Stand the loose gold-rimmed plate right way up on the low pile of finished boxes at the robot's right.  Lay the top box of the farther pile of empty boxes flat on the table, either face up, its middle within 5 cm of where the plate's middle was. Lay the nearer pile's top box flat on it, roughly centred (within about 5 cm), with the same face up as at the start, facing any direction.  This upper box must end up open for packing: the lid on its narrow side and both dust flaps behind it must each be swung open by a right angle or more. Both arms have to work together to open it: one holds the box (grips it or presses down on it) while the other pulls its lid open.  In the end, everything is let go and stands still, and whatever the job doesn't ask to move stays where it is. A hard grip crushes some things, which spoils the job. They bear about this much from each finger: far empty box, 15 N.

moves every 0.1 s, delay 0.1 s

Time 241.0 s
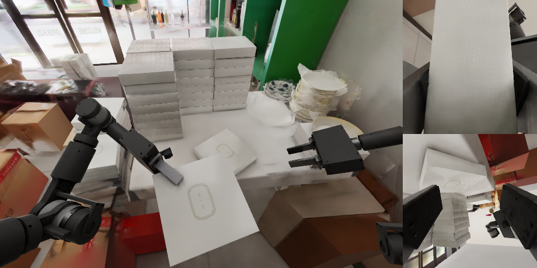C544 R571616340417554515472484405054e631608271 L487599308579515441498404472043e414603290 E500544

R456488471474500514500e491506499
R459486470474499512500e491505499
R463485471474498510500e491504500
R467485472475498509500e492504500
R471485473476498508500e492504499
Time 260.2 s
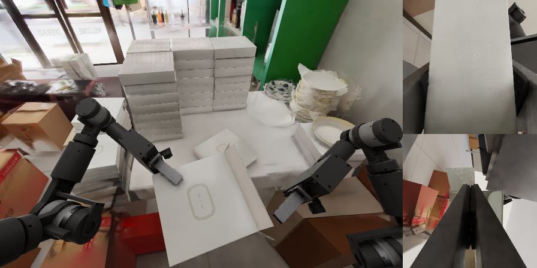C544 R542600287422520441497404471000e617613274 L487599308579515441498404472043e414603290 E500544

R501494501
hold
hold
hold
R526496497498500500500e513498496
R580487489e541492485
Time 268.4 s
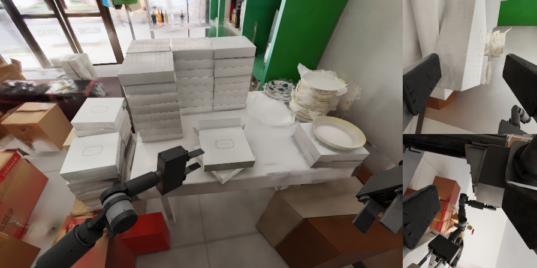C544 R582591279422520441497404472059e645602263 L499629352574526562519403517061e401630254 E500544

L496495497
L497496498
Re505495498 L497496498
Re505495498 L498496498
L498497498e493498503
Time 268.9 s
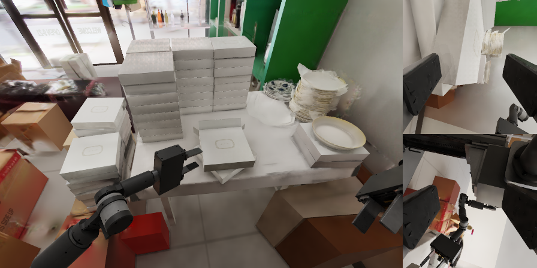C544 R582591279422520441497404471059e646601263 L497626351574526562519403517061e399630254 E500544

L498497499e493498504
L498497499
L499497499
L499497500
L499497500
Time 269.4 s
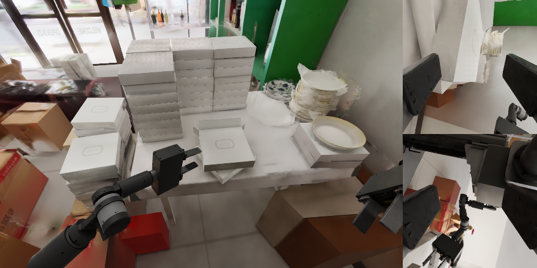C544 R582591279422520441497404472059e646600263 L496625350574526562520403517061e397630254 E500544

L500497499
L500497499
L499498499
L499498500e494497504
L499498500e494497505
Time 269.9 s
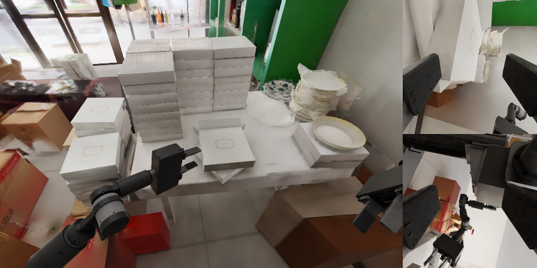C544 R582591279422520441497404472059e646600263 L496624350574526562519403517061e397629255 E500544

L499497500
Re504496498 L499497499
Re504495498 L499498499
L499498500
L500498500
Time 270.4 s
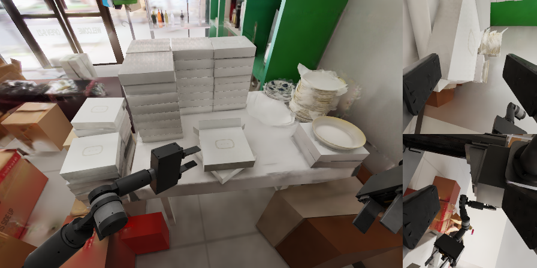C544 R582591279422520441497404472059e647599263 L496623350574526562520403517061e396629256 E500544

hold
hold
hold
hold
hold
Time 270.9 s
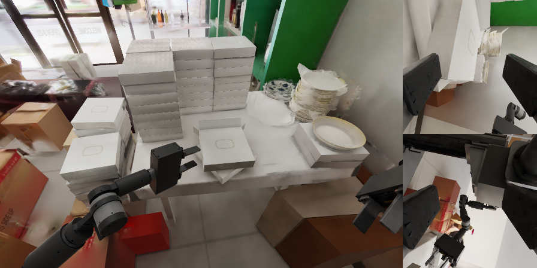C544 R582591279422520441497404472059e647599263 L495622350574526562520403517061e396629256 E500544

hold
hold
hold
hold
hold
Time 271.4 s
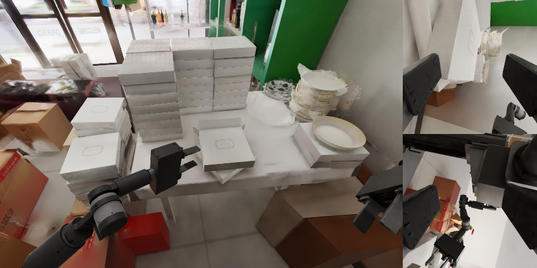C544 R582591279422520441497404472059e647599263 L495622350574526562520403517061e396629256 E500544

hold
hold
hold
hold
hold
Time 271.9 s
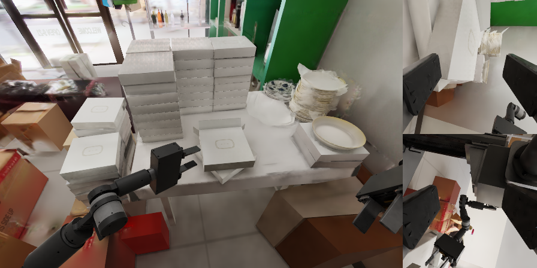C544 R582591279422520441497404472059e647599263 L495622350574526562520403517061e396629256 E500544

done
